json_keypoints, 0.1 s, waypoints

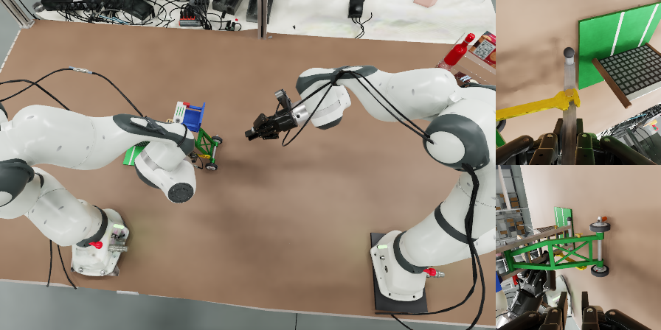R 351 22 168, -26 85 -45, -6 -48 -87, 18. L 309 283 124, 71 27 -65, 3 91 42, 17. Camera -186 -4 1162, 39 2 -92, 8 -100 1
{"right": {"points": [382.1, -80.4, 222.7, 352.1, 31.1, 184.9, 349.6, 12.6, 151.5]}, "left": {"points": [223.5, 250.4, 202.2, 309.3, 300.2, 132.0, 308.0, 266.3, 116.4]}}

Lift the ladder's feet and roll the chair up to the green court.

{"right": {"points": [381.4, -79.6, 223.8, 351.3, 31.8, 185.7, 349.1, 12.8, 151.8]}, "left": {"points": [222.1, 261.9, 199.7, 308.2, 300.6, 124.9, 307.6, 282.1, 117.3]}}
